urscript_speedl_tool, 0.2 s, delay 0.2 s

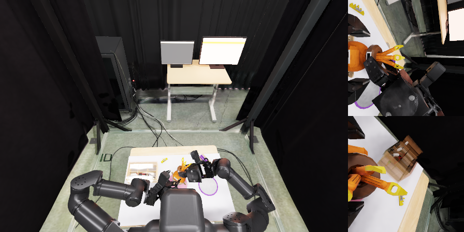R 74 1029 442, -76 60 23, 56 44 70, 98. L 25 959 377, 57 43 71, 78 1 -63, 74. Camera 1211, 2 73 68, 100 -2 0

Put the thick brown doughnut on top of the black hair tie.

speedl(in_tool([-0.054, -0.007, -0.121, 0.00, 0.00, 0.00]), a=5) # right
rq_move(0) # right
speedl(in_tool([0.000, 0.000, 0.000, 0.00, 0.00, 0.00]), a=5) # left
rq_move(74) # left
